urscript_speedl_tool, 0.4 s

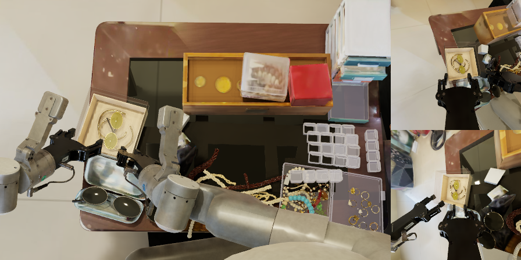R -135 1186 230, -40 77 49, 86 51 -10, 24. L -234 1185 260, 39 78 49, 90 -20 -39, 61. Camera 1272, 0 97 23, 100 0 0

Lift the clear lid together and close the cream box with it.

speedl(in_tool([-0.011, 0.005, 0.016, 0.01, 0.02, 0.03]), a=5) # right
rq_move(171) # right
speedl(in_tool([-0.009, -0.010, 0.013, -0.02, 0.00, 0.04]), a=5) # left
rq_move(33) # left
